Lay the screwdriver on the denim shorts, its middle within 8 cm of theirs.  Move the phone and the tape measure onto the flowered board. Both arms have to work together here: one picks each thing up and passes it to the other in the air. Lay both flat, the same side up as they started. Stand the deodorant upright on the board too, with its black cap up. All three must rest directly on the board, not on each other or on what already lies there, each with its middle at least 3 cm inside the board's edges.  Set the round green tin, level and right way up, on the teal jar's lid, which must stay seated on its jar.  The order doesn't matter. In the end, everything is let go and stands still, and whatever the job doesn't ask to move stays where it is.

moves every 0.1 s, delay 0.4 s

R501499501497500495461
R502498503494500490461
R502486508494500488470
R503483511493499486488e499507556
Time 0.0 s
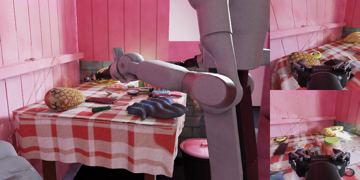C512 R541544598417525549551502586102e681522514 L449549536436529572575500567102e559538417

R504479514493499485500e526468631
R506479515494498484500
R509485512492497480500e511410661
R513485515491498476500e493396647
R516483519491498474500e479390626
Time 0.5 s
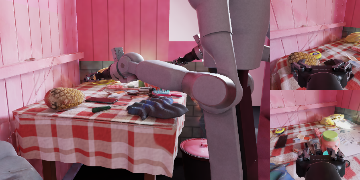C512 R543544600424548544552505585064e680522529 L449549536436529572575500567102e559538417

R519482523491499473500e472388602
R522481529492501473500e468387579
R524479533492502475500e469389556
R526481531489503473500e464374544
R531480536487505470500e453337534
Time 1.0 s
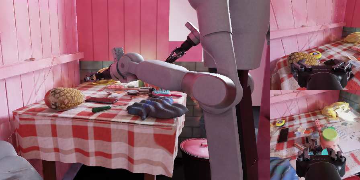C512 R543538602436570530549507587064e683496583 L449549536436529572575500567102e559538417

R537479542487507467500e444313521
R544477551487509465500e434288506
R552475564492512467500e447299496
R560472581498516469500e463311486
R565469595503520473500e479328477
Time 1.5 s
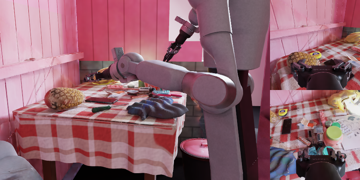C512 R540537598447583517541508591064e669471604 L449549536436529572575500567102e559538417

R564467601506522477500e494351470
R559466599507523483500e505380467
R548468585507521489500e512412468
R532475561506515495500e512446476
R512487528504506499500
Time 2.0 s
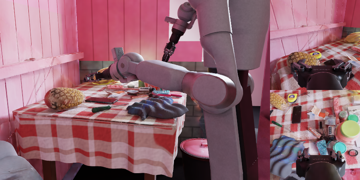C512 R539539589462593500533513593064e653448612 L449549536436529572575500567102e559538417

R503499502
hold
hold
hold
R495501501501503501500 L497501502497502500500
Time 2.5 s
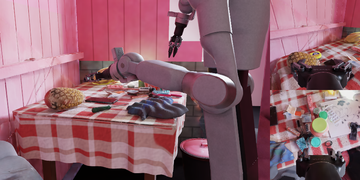C512 R552531612475596512551503586064e654421605 L449549536436529572575500567102e559538417

R490502502503506502500 L495502505494504499500
R480504503505507502500e468480500 L488503510492506499500e456497493
R471504503505508502500e457479501 L484506515491507499500e447496495
R469506506506509502500 L479508515490507500500
R467506508506509503500 L480509518490508499500
R466506506505509503500 L479509517490507498500
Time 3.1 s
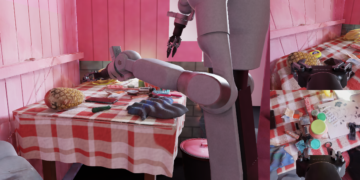C512 R549531613474595516557502582064e650419605 L448550537439533572577503563102e553538417

R465506507505509503500 L478509516490507498500
R465507507506509502500e464521511 L479510516490507499500e415455483
R466508507506509502500e468529513 L475511512488507500500e419449489
R465510505504509504500 L478512514488507500500
R466511507505509504500 L477511514489506499500
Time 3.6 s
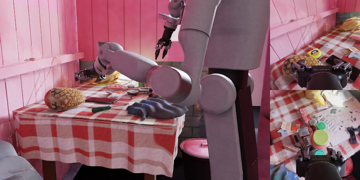C512 R533534617473592530570497571064e629414607 L439553546450546573585510551102e527534419

R468512509505510503500e466531507 L477511514489506499500e449456518
R469514509505510503500e470540508 L475510513489507500500e454457522
R469518508504510504500 L476510513489507500500
R470519508505509503500 L476510513489506499500
R473520511506509503500e470539500 L478509512489506499500e472466533
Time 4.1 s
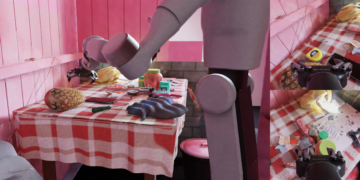C512 R517538622475586544581494558064e611423610 L429557554460560569591517538102e493513420

R475521512505510503500e475545500 L479507510489506499500
R480528510503511503500 L482507507490506499500
R480527512505510504500 L484506506490506499500
R484528514506510503500 L486506504489506499500
R489528513505509502500e480536491 L487503504490506499500
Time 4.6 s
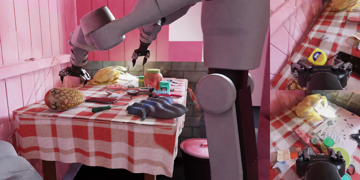C512 R503546628479580556590493543064e595440611 L420561562470573562595521521102e476494434

R494518509503506501500e491529496 L490501501494503500500
R496516506502507502500 L492503500494503500500
R493513507504507503500 L495504501493505499500e496481523
R495514505503506502500 L495500504494504499500e496480523
R497512506503506502500 L492500499494503500500
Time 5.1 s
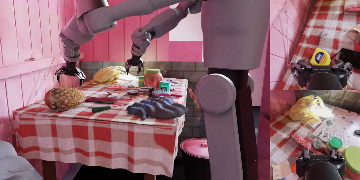C512 R495559634485574566596495528064e582456607 L415563566478583552597521506102e470483450

R498509507504507502500 L494502498495503500500
R498509505504506501500 L496500501496502500500
R498506503502504501500 L496499500
R499505503502505501500 L498499500
R499505504504507502500 L498500499e498490503
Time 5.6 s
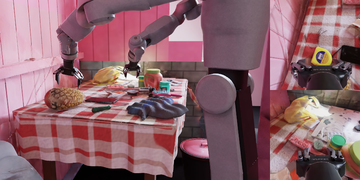C512 R493565637490570571599498516064e577464603 L414564567483588544598520497102e469476459

R498506503504506502500 Le498489503
R499506503503506501500 L496499498
R500504504504507502500
R499502502503504501500e496511494 L502501500
R500502501e500508499 L501502500
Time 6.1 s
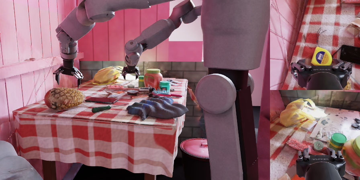C512 R492568638495566575600500507064e572469599 L413565567484589542598520495102e469474462

L500500500
hold
hold
hold
hold
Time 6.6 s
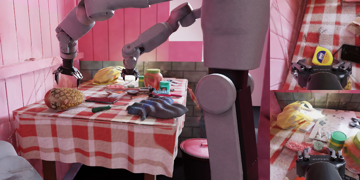C512 R492569639499562578600501501064e569473596 L413565567484589542598520495102e468473463

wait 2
R501503503497501500500 L501505500497502500500
R502506506495501500500 L503509501494504501500
R502509514494501501500 L503516502493504501500
R502513516494500501500 L502521502493503501500
R502509512496500500500 L500516499495501501500
R502508510 L500515498
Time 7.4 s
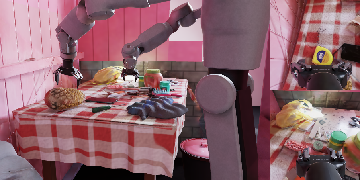C512 R492570640499564577600501500064e570473596 L413566567484590540598520493102e469472464

R499509509 L498515498e503502509
R500508507 L499514499e503501509
R500506505 L498511499
R498506504e502509499 L497507500
R499506504e502510499 L499509500
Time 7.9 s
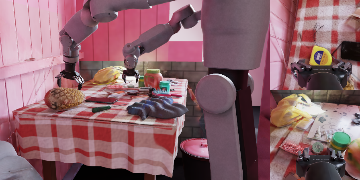C512 R493574646499569572600501500064e573475598 L414572569484593534597521488102e471473473

R501507504 L500510500
R500505505 L499510500
R499503504 L500508499
R499502502 L500507498
R498503501 L500506499
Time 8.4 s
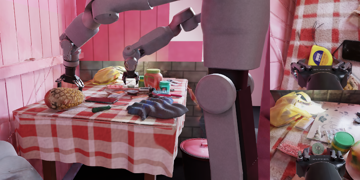C512 R493578649499569572600501500064e573479598 L414577569484593534597521487102e472474475

R498502501 L500505499e501498505
L500503499e501497504
R498500499 L498500498
R498500498
R498500498
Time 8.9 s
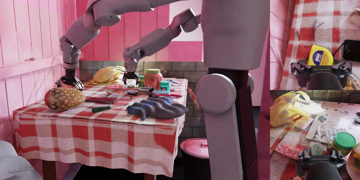C512 R494579651500569572600501499064e574480597 L414580569484593534597521488102e473476477

hold
hold
hold
hold
R500500500500500500460 L500501500500500500460
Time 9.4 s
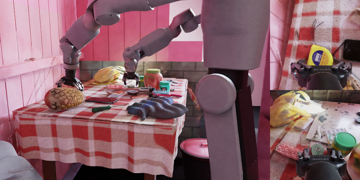C512 R493579651499569572600501500064e573480597 L414580569484593533597521487102e473475478

R500500500500500500460 L500500500500500500460
R500500500500500500460 L500500500500500500460
R500500500500500500460 L500500500500500500460
R500494501500500500460 L499496502500500500460
R500489503500500500460 L498492503500500500460
R501478501 L497482508
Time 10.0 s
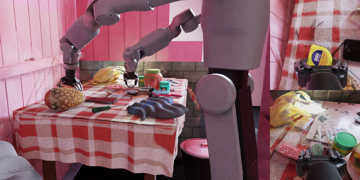C512 R493579651499569572600501500047e573480597 L414580569484593533597521488088e473475478

R502470498 L496474513
R502470486500494501490 L503471517
R504475478500488501490 L509473516
R509482470500485499490 L519478517501507501490e497480500
R509485468500484499490 L523480518501513502490e496479498
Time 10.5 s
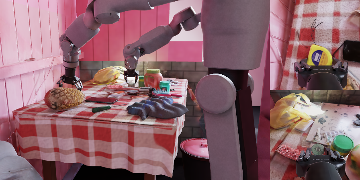C512 R494574650500569572600501500047e575477599 L414576570485593533597520488088e473473479

R509486467500484500490 L524484514500515503490
R510487467500484500490 L527486515501515502490
R510488466500484499490 L530487515501515502490
R511488466500484499490 L530487514501515502490
R512489467500483500490 L531488514501516502490
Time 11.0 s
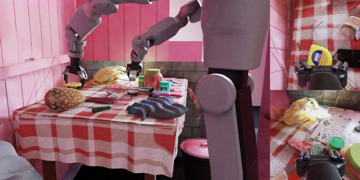C512 R495563638484569570598502521047e585466608 L420566578486593535595523478088e472465479

R514490468500483500490 L530489514501515502490
R518491469500484499490 L530489514501515502490
R519491469500484499490 L530488513501515502490
R523493471500484499490 L529488513502515502490
R525495473500484500490e535496508 L530488514502515503490
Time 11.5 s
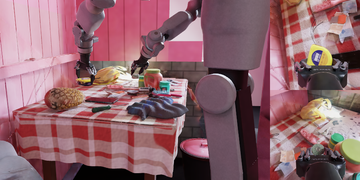C512 R499557621464569563588502547047e596458613 L434560584492592539585527455088e471460478

R529498476500485500490e541499508 L530489513501515503490
R532501477499485499490 L530488514501515502490
R535502483500485498490 L531488514501515502490
R536501490500485499490 L529488513501515503490
R537502500500485499490e567496497 L530488513501515503490
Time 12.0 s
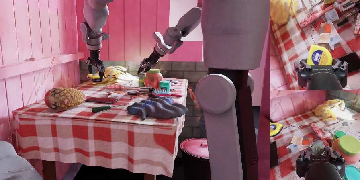C512 R508553606448568551571502570047e611453616 L448556590498591542570531435088e471456478

R538502508500486499490e575498492 L530488514501515502490
R535501518500487500490 L530488513501515502490
R531501524500486500490 L528487513501514503490
R528502531500487499490 L527487512501514503490
R525502534501489499490 L525488511501514502490
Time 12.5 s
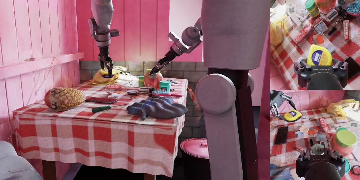C512 R524553599436569533547501588047e637451616 L462551596505590543549535420088e472451481

R516501525501494500490 L515493506500509501490e502502504
R513506520500497500490 L511494505500509502490e501503504
R512509515500495500490 L513493507501510501490
R513510517501497499490e512507493 L512494507501509501490
R508510513 L509493506501509501490
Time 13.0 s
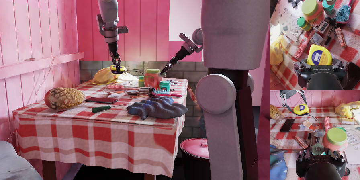C512 R537553608429569516523502597047e666451608 L475546601512590542527537411088e474448485

R504510507 L506493505501509502490
R503510505 L505493505501508502490
R502507503 L503495503501505501490
R502507502 L502496502501506501490
R502508501 L503496503501508502490
